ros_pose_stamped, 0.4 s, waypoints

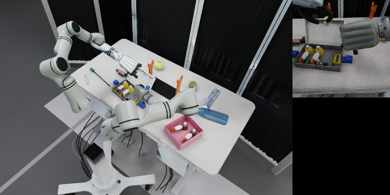R 360 -24 113, 56 -8 -82, -15 97 -20, 29, tips -16 96 110, -32 121 134, -29 87 77, -41 86 60, -60 81 54. L 383 91 186, -1 -19 -98, -18 -97 18, 29, tips 17 94 112, 42 118 139, 36 84 80, 49 85 63, 64 81 53. Camera -328 -574 1150, 50 40 -77, 63 -78 0
right_pose: {position: {x: 0.3597, y: -0.0240, z: 0.1133}, orientation: {x: -0.105, y: 0.949, z: -0.076, w: 0.289}}
right_gripper: {position: 0.0287}
right_thumb: {thumb_x: -0.0163, thumb_y: 0.0963, thumb_z: 0.1105}
right_index: {index_x: -0.0325, index_y: 0.1214, index_z: 0.1342}
right_middle: {middle_x: -0.0286, middle_y: 0.0869, middle_z: 0.0775}
right_ring: {ring_x: -0.0409, ring_y: 0.0860, ring_z: 0.0601}
right_little: {little_x: -0.0599, little_y: 0.0809, little_z: 0.0544}
left_pose: {position: {x: 0.3833, y: 0.0912, z: 0.1857}, orientation: {x: 0.992, y: -0.088, z: 0.003, w: 0.093}}
left_gripper: {position: 0.0294}
left_thumb: {thumb_x: 0.0168, thumb_y: 0.0938, thumb_z: 0.1120}
left_index: {index_x: 0.0418, index_y: 0.1183, index_z: 0.1385}
left_middle: {middle_x: 0.0356, middle_y: 0.0843, middle_z: 0.0805}
left_ring: {ring_x: 0.0486, ring_y: 0.0853, ring_z: 0.0634}
left_little: {little_x: 0.0642, little_y: 0.0811, little_z: 0.0533}

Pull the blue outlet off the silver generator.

right_pose: {position: {x: 0.3673, y: -0.0640, z: 0.1190}, orientation: {x: -0.183, y: 0.862, z: -0.079, w: 0.467}}
right_gripper: {position: 0.0000}
right_thumb: {thumb_x: -0.0163, thumb_y: 0.0962, thumb_z: 0.1106}
left_pose: {position: {x: 0.3729, y: -0.0062, z: 0.2186}, orientation: {x: 0.968, y: -0.156, z: 0.051, w: 0.188}}
left_gripper: {position: 0.0360}
left_index: {index_x: 0.0418, index_y: 0.1180, index_z: 0.1384}
